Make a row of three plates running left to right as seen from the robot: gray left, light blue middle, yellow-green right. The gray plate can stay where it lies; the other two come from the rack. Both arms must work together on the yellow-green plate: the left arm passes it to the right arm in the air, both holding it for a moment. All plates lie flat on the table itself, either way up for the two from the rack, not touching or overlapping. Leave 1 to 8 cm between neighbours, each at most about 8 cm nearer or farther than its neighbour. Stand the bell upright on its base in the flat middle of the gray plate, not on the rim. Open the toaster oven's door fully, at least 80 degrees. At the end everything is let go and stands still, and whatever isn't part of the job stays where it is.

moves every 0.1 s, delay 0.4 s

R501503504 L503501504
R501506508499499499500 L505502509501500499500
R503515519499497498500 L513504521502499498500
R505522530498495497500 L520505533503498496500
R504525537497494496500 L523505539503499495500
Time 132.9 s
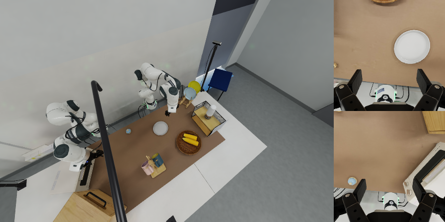C557 R360732291498600504422501437088e286685377 L508733395499600507423504437088e442681487

R502527542496493495500 L524504544503499495493
R499528544496493495500 L523504545502500494493
R498529544496493495500 L524505546503500494493
R497530544495493495500 L524506547503500494500
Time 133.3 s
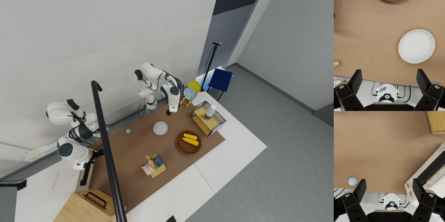C557 R362736294498600504424502436088e285685380 L512734400500600510424506435088e442681488

R498530544495493495500 L524507547503500494500
R498530544495493494500 L523507546503500494500
R499530544495493494500 L523507546503500494493
R499530543495492494500 L523506546503500494493
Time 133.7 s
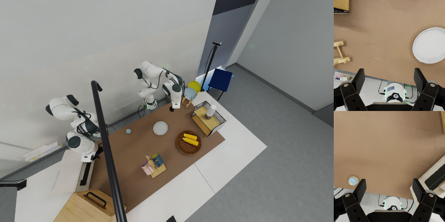C557 R365744306502600502428503431088e281683391 L519736412504599513427512433081e439680493

R499530542495492494500 L523506545503501494493
R499530541496493494500 L523506545503501494500
R499530541496493494500 L523506545503500494500
R499529540495493494500 L523506545503500494500
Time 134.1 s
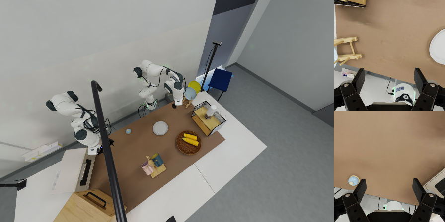C557 R367754318506600499432504427088e275682401 L527738425508598517429518432077e437680497

R500528539495493494500 L524506545503500495493
R500528539495492494500 L524506545504501495493
R500528539495492494500 L524506545504501495493
R501528539495493494500 L523506544504501494500
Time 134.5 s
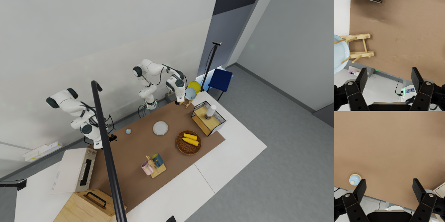C557 R368763330510599498437505422088e270683409 L534740438512597521432524431073e435680501

R501528538495493495500 L523506544504500494500
R501527537495493495500 L523506544503500494500
R501527537495493494500 L523506544503500495492
R502527537495493494500 L523506545504500495492
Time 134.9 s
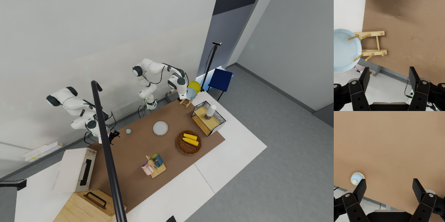C557 R370772342515599496443505418088e266685416 L542742451516595526435530430066e434680504

R501527536495493494500 L523505544504501495493
R502527536495493494500 L523505543504501495500
R502527535496493494500 L524505543504501495500
R502527535496493494500 L523505543504500495500
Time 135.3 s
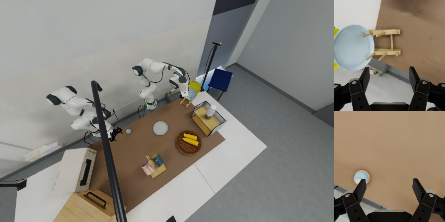C557 R371781354519598494448505414088e261686420 L549745464520593529438535430063e433680505

R503527535496493494500 L524506543504500495493
R503527535495493494500 L524506543504500495493
R504527535495493495500 L525506543504500495493
R504526532496494495500 L526507543505500495500
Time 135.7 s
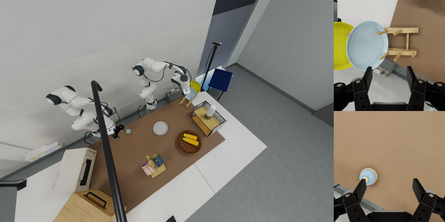C557 R373790366524597493454504411088e258687422 L556747477523591534441541430059e433680507

R505525530497495496500 L527507542505500495500
R505523526498496496500 L526507540505500496500
R505517519499498497500 L520506529504501497500
R504511511 L517509523503501498495
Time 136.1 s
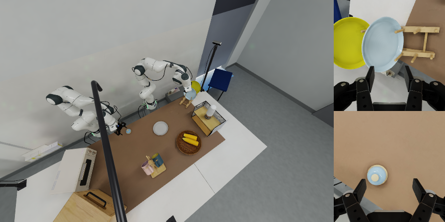C557 R374799377529595491462503408088e256688421 L563748490527589537445546430052e433680507

R503505505 L515512518503502498495
R503502502 L514514516503502499495
R503501502 L512514515503502499500
R503501502 L511512513
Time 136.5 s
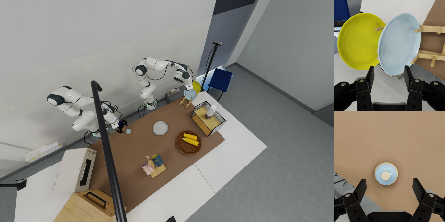C557 R375805384532594490467501406088e257687420 L569751501530586541449550430052e434680507

R502501502e502502506 L509509511
R502501502e502502506 L508506509
L507506508
R500500497 L506507507
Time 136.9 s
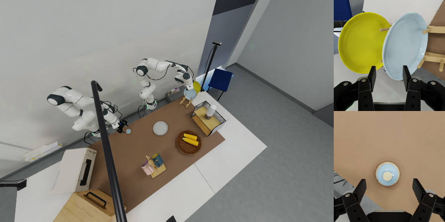C557 R375806385532594490467501406088e258687420 L572755505531585542449552431047e436680506

R500499496 L506508507
R500499497 L505508506
R500499498 L505505505
L504502504
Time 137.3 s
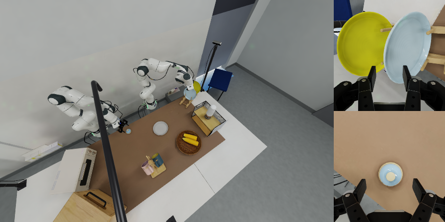C557 R375806387533594490466503406088e259687421 L573757507531585542449552431047e438680506

L504501504
L503500504
L503500504
L503500503
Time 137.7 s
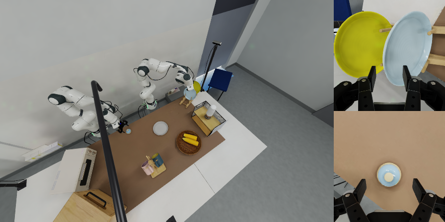C557 R375806386533594490465502406088e259687421 L574759508531585542449552432047e438680505

L502500502
hold
hold
hold
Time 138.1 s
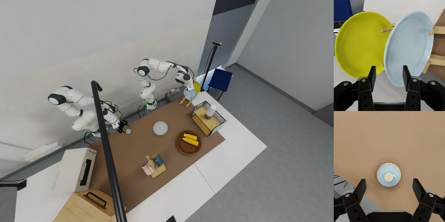C557 R375806385533594490466502406088e259687421 L574759508532585542449553432047e439680505

hold
R500505501 L502504502
R500510501 L504508504
R501522501 L508516509
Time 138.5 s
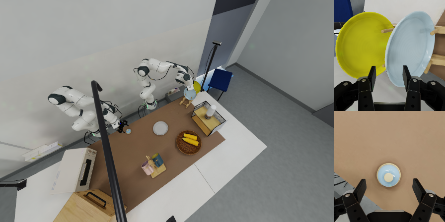C557 R375806385534594490466502406088e259687421 L575759509532585543448553433047e439680505

R502534501 L511523512
R501538501 L510523511
R501538501 L508519509
R502528502 L505511504
R502519502 L503505501
R502512502
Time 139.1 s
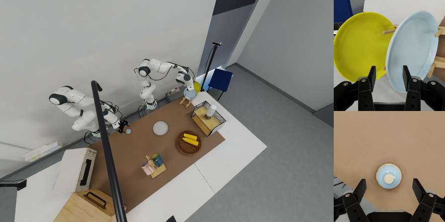C557 R376810385534593489467501406088e263686420 L577763511532585542448553433047e441680504

R502507503
R502504503500500500460 L500499500500499499460
R502503502500500500460 L500499500500499499460
R502503502500500500460 L500499500500499499460
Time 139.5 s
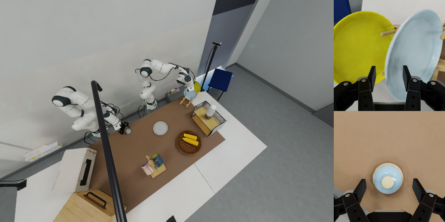C557 R376817385533594490466502406088e271684415 L578768513532585543448553433047e444680503

R502503501501500500460 L500499500500499499469
R501503501501501500460 L500499500500499499484
R500503501501501500460 L498501498499499500494
R500503501501501500460 L498501498499499500495
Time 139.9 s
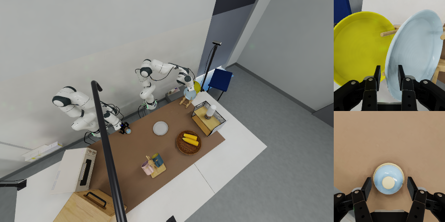C557 R376818386534594490467501406063e272684415 L579767513532584543448553433024e444680503

R499503501 L498501498499499500495
R499503501 L498501498
R499503502 L498501498
R498503502 L498501498
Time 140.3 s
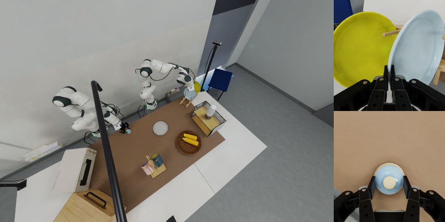C557 R376818386534593489467501406055e272684414 L579767513533584543448554434006e444680503

R498503502 L498501498
R498498502 L498497499
R498493502 L499492499
R497480502 L500478501
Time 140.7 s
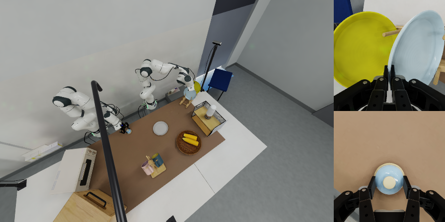C557 R377818385535593489466502406055e273684414 L579767513533584543449554433006e444680503

R497468502 L502463503
R498464502 L503451505
R498464502e458512533 L504448506
R497470502e464512530 L503452506
R496476502 L503461505501502502495
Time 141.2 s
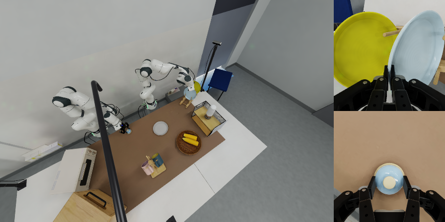C557 R376816385533594490465503406055e271684415 L579765513533584543450554432006e443680503

R496482502 L502468504502502503495
R497487503 L502474504502502503495
R497489503 L502477503502502503495
R497491503 L501479502501502503495
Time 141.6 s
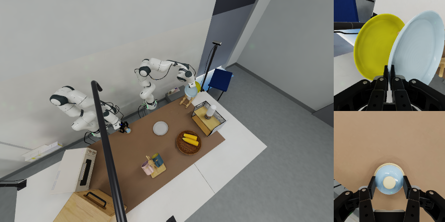C557 R377810385533594490464503407055e265685418 L580753515534584542452554431006e441680505

R497491503 L501481502501502503495
R497491503 L501481502501503503495
R498491503 L501481502502503503495
R499493502 L500482503502503503495
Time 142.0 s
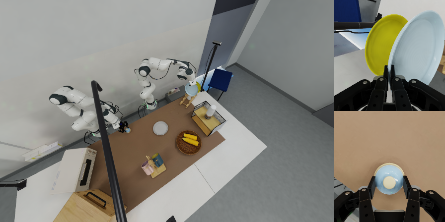C557 R376808385534594489464502407055e262686420 L581747516534584543452554431006e441680505

R500496502 L500485502501502503495
L499488501501502503495
L499490501501502503495
R500502499 L499491501501502503495
